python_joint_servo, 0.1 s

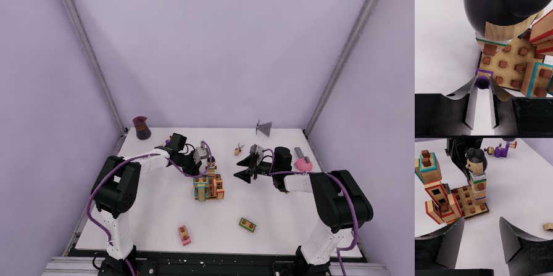R joints 8 100 43 39 -62 -17, 368 -107 128, 30 94 -13, 95 -31 1, 57. L joints -21 110 74 -20 35 42, 390 75 66, 20 -72 -67, -96 -27 0, 17. Camera -126 16 825, 70 2 -71, 2 -100 -1
right.servo_j([0.133, 1.742, 0.745, 0.685, -1.087, -0.305])
right.gripper.move(0.057)
left.servo_j([-0.371, 1.922, 1.293, -0.353, 0.618, 0.738])
left.gripper.move(0.017)

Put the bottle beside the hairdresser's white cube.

left.servo_j([-0.371, 1.935, 1.273, -0.325, 0.631, 0.739])
left.gripper.move(0.000)
